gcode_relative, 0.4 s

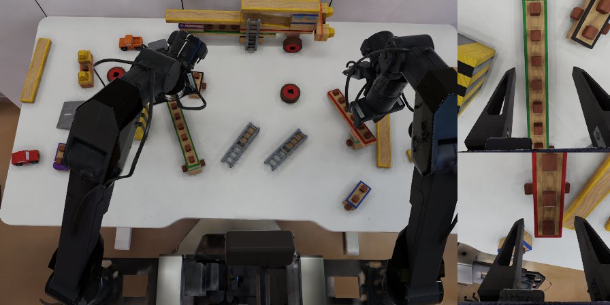R 360 -289 108, -11 -3 -99, 33 -94 -1, 47. L 434 164 106, 34 11 -94, 32 -95 0, 53. Camera -1 33 954, 32 0 -95, 0 -100 0

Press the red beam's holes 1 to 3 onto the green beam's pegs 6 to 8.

T2 G91 G1 X8.6 Y2.6 Z-7.0 A0.8 B-1.1 C0.3 S53.4
